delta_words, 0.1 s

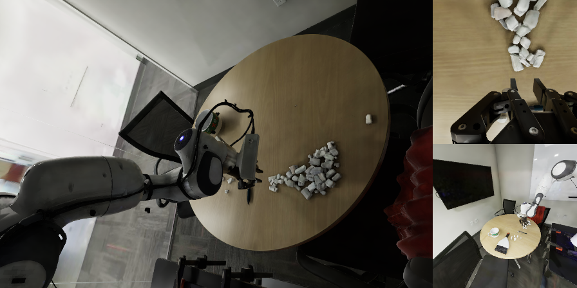R -430 678 304, 0 100 -1, -21 -1 -98, 30. Camera 741, -60 64 48, 73 68 0

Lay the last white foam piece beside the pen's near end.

R down 30 away 3 ccw 2 open 1
